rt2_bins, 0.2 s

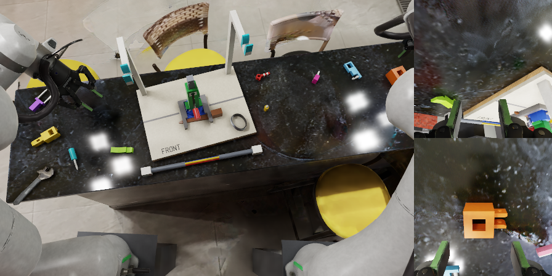R 628 -622 89, -1 0 -100, -93 -37 1, 68. L 468 387 91, -20 -51 -84, 86 -50 10, 41. Camera 75 5 917, 32 2 -95, 4 -100 -1

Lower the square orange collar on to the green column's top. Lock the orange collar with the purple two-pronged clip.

0 128 128 128 128 128 128 53 130 143 127 133 117 101 132
